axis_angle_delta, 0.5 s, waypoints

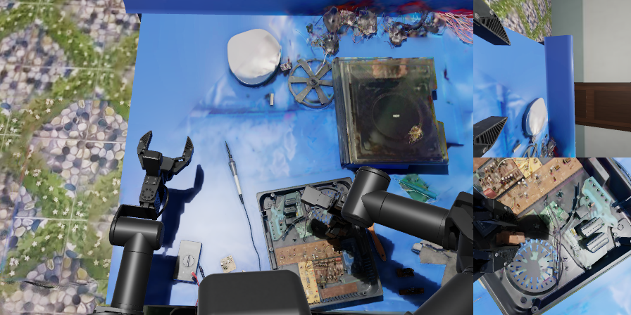R 354 -265 49, 1 0 -100, 91 -42 0, 38. L 595 226 170, 96 -13 -24, -14 -99 -2, 108. Camera 72 9 1351, 35 2 -94, 2 -100 -1

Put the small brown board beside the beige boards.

right position: -0.1 0.2 -2.8; rotation: -0.60 0.70 0.40 0.3; gripper: 3.6
